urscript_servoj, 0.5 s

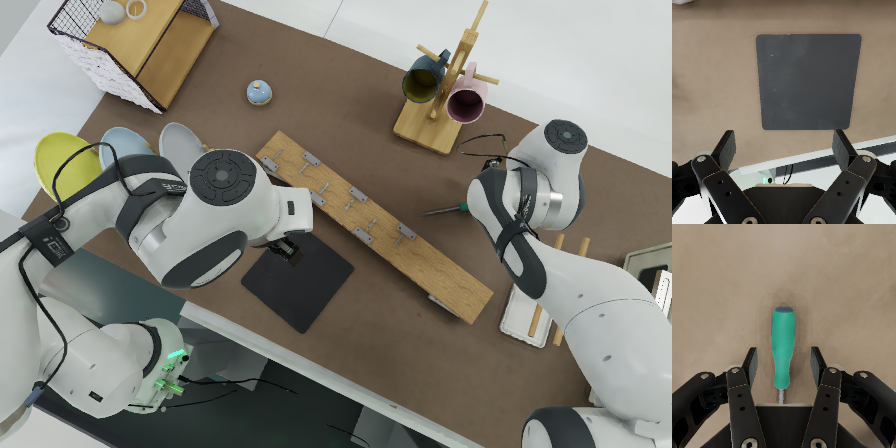R joints 13 31 4 -93 -2 125 74, 654 -196 44, 0 -1 -100, -81 -58 0, 55. L joints -16 -33 -20 -141 -11 110 -10, 325 193 226, 1 0 -100, -26 -97 0, 88. Camera 228 16 979, 23 10 -97, 41 -91 0
servoj([0.2319, 0.5460, 0.0763, -1.6245, -0.0417, 2.1859, 1.2943]) # right
rq_move(94) # right
servoj([-0.2709, -0.5729, -0.3437, -2.4566, -0.1939, 1.9222, -0.1731]) # left
rq_move(0) # left

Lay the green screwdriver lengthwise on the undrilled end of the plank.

servoj([0.2330, 0.5821, 0.0758, -1.6295, -0.0432, 2.2263, 1.2954]) # right
servoj([-0.2709, -0.5729, -0.3437, -2.4572, -0.1940, 1.9254, -0.1731]) # left
